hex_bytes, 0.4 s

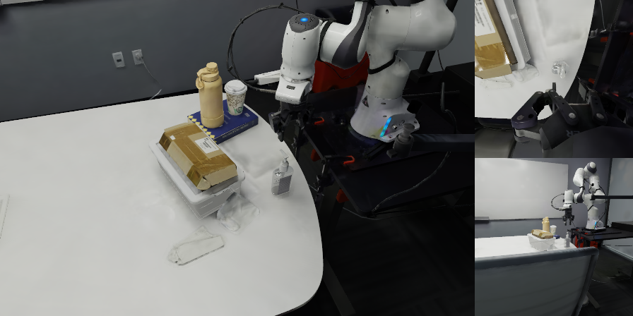R 155 676 779, 0 100 -1, 92 0 38, 53. Camera 935, 0 70 71, 100 0 0

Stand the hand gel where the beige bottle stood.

done
